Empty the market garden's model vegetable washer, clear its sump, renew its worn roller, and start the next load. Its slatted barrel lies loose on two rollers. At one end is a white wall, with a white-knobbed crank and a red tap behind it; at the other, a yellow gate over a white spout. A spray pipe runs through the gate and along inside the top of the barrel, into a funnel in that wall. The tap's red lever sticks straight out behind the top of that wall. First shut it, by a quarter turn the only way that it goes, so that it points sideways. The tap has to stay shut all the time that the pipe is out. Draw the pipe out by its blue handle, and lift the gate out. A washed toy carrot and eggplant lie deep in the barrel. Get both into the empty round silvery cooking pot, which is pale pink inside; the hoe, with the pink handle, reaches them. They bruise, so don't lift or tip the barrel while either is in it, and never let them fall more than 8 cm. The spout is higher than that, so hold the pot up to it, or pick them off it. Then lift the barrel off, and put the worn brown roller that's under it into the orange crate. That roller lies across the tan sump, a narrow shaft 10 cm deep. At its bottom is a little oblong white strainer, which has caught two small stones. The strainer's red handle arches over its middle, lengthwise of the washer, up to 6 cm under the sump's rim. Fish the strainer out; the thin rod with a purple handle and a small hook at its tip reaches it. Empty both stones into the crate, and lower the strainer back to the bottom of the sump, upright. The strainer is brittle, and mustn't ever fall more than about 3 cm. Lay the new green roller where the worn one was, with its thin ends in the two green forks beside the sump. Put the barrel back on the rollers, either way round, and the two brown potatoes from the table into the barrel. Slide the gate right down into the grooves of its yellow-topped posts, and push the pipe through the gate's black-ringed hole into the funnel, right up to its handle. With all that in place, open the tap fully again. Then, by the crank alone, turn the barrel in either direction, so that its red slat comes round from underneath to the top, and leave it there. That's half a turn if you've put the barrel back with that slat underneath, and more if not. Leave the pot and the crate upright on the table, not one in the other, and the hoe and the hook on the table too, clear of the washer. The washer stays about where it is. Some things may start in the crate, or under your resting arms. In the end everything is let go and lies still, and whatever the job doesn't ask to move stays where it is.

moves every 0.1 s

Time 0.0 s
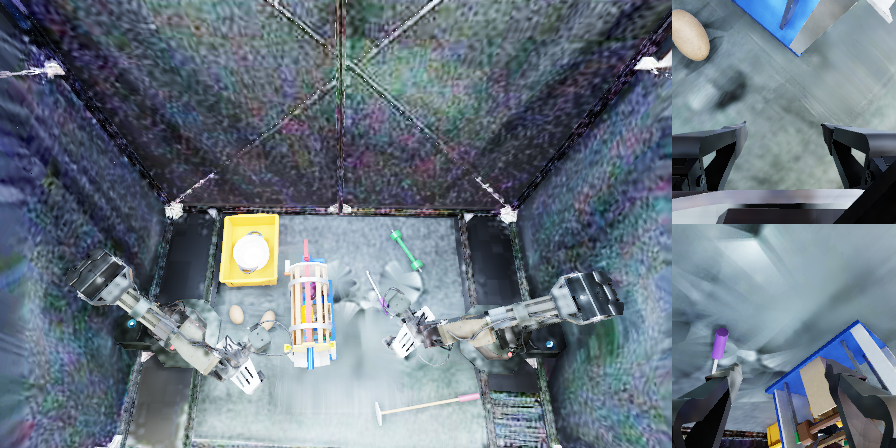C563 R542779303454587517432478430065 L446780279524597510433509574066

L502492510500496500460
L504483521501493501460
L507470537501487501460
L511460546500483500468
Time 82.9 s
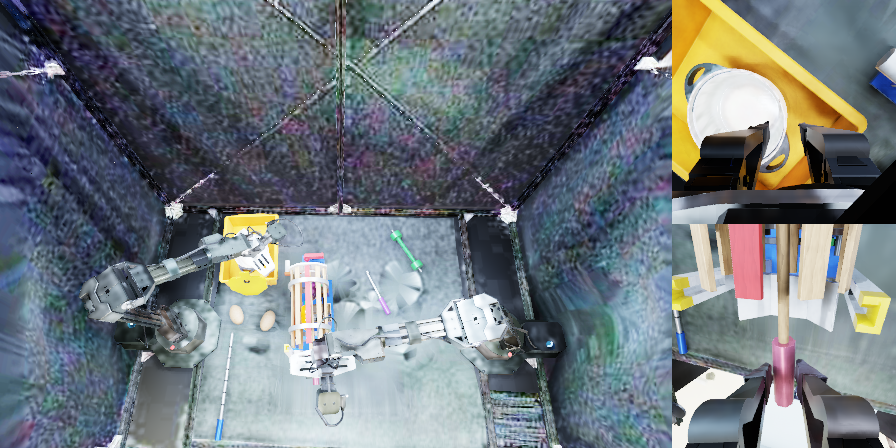C563 R489760277480597485597522508017 L440786361501597525435482574025

R498481500499500505490
R499481500500500505490
R499481500499500504490
R499481500499500505490
R499481500499500505490
R499481499499500505490
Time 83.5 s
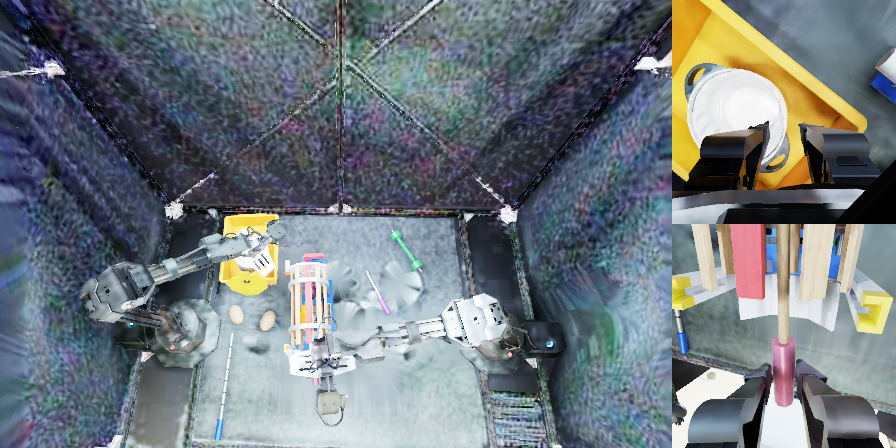C563 R489760277479597485597522508017 L440786361501597525435482574025

R500481500499500504490
R500482500500500504490
R498482503499500505490
R496483505498501506490
R496484506498501506490
R497486506498501505490
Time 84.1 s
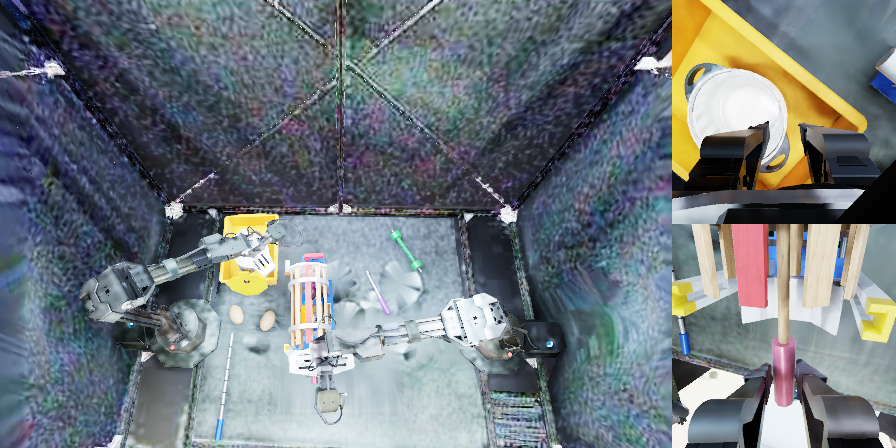C563 R488761278479596484597523507017 L440786361501597525435482574025

R499488504498500504490
R499489502498500504490
R499487500498500504490
R499489500498500504490
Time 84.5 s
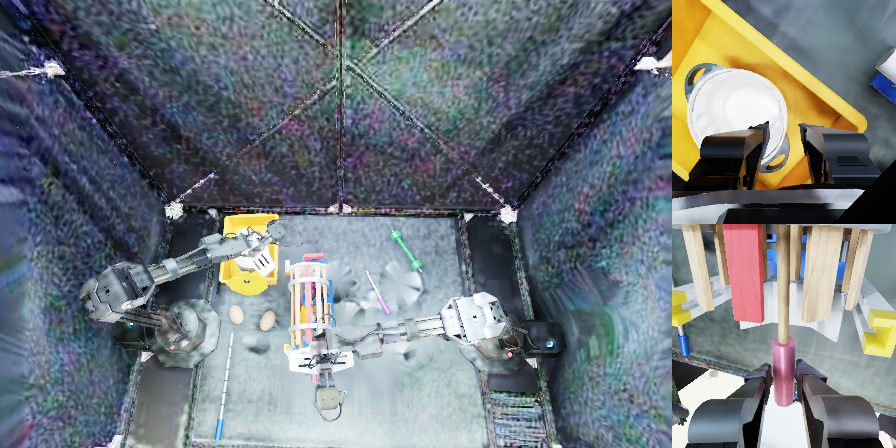C563 R488763278479596483597523507017 L440786361501597525435482574025

R499490500498501504490
R499491501498501504490
R499487500499500504490
R499485501499500504490
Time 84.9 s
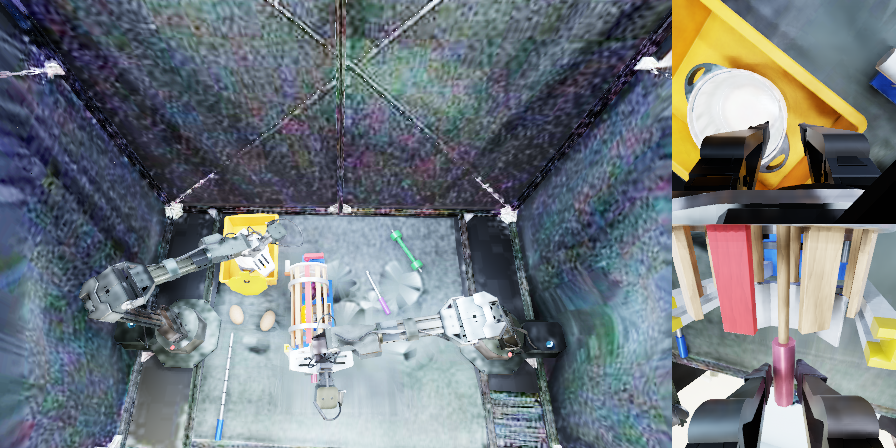C563 R488765278479596482597523506017 L440786361501597525435482574025

R499483501499500505490
R499484501499500504490
R499482501500500504490
R499482500500500504490
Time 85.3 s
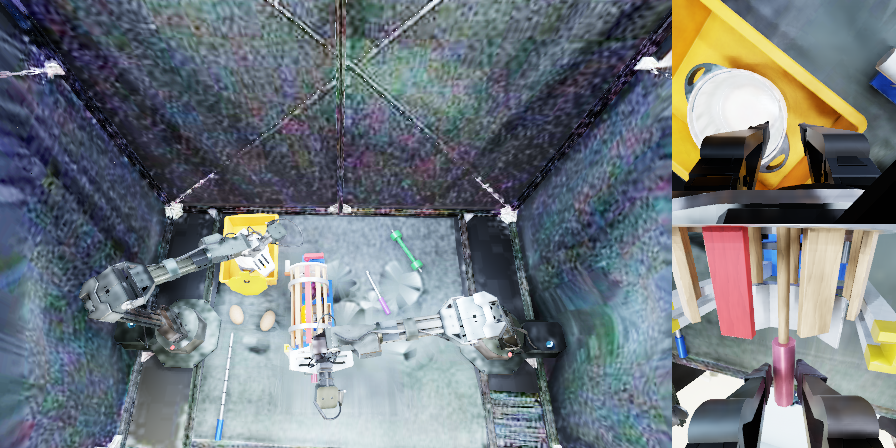C563 R488765279479596482597523506017 L440786361501597525435482574025

R498482500499500505490
R499482500499500505490
R499482500499500504490
R499482500500500504490
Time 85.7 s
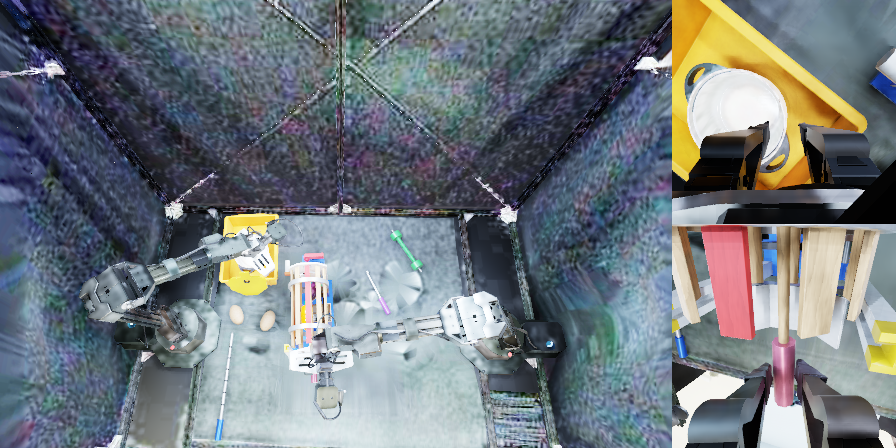C563 R488765278479596482597523506017 L440786361501597525435482574025

R499482500500500504490
R498481500500501505490
R498481501499501505490
R499481501499500504490
R499481500499500504490
